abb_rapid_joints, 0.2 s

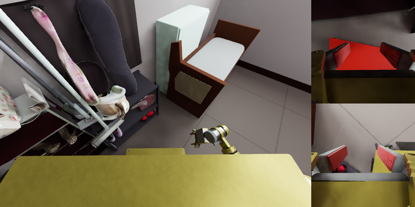R joints -111 93 -117 112 -6 -84 -65, 298 -298 -288, 13 16 -98, -99 3 -13, 70. L joints -51 -76 100 -70 10 24 -66, 71 587 -505, 13 11 -99, 65 -76 0, 71. Torso joints 11. Base. Camera 63 -2 596, 55 0 -83, -1 -100 0
T_ROB_R: MoveAbsJ [-110.8,92.9,-117.3,112.3,-6.3,-83.8,-65.1], vmax, fine, tool0;
T_ROB_R: g_MoveTo 70.1;
T_ROB_L: MoveAbsJ [-51.4,-76.3,100.3,-69.7,9.9,24.3,-66.1], vmax, fine, tool0;
T_ROB_L: g_MoveTo 71.0;
Set_torso [10.5];
Set_base [0.0,0.0,0.0];

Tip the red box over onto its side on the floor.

T_ROB_R: g_MoveTo 71.7;
T_ROB_L: MoveAbsJ [-53.8,-76.1,100.7,-66.1,9.2,22.9,-65.9], vmax, fine, tool0;
T_ROB_L: g_MoveTo 72.4;
Set_base [-0.1,0.0,0.0];
